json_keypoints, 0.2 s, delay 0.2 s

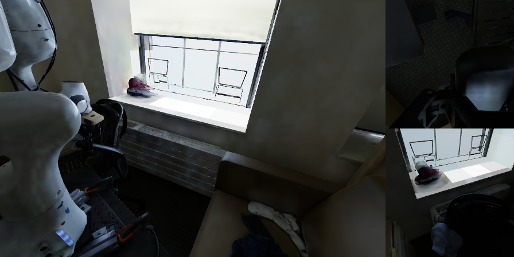R 227 364 -25, -2 -1 -100, 32 95 -2, 50. Camera 26 -420 498, 70 52 -48, 63 -78 7
{"arm": {"points": [229.2, 365.4, 94.7, 215.5, 330.4, -24.6, 237.7, 397.2, -26.0]}}

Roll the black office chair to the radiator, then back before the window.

{"arm": {"points": [187.1, 384.0, 92.8, 178.1, 372.1, -27.2, 196.3, 395.4, -27.2]}}
